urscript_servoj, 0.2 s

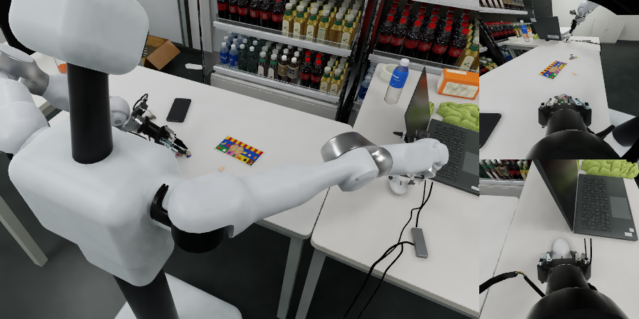R joints 24 52 -133 20 122 -30 -41, 694 -578 21, 42 6 -91, 12 -99 -1, 61. L joints -31 -29 108 -92 -66 -8 25, 478 180 21, 28 -72 -64, -93 -37 0, 26. Camera -308 -466 978, 62 32 -71, 46 -89 0
servoj([0.4119, 0.9036, -2.3220, 0.3449, 2.1309, -0.5227, -0.7236]) # right
rq_move(83) # right
servoj([-0.5490, -0.5095, 1.8819, -1.6101, -1.1545, -0.1478, 0.4448]) # left
rq_move(180) # left

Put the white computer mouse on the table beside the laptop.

servoj([0.3921, 0.9077, -2.3188, 0.3229, 2.1350, -0.5254, -0.7294]) # right
rq_move(107) # right
rq_move(181) # left
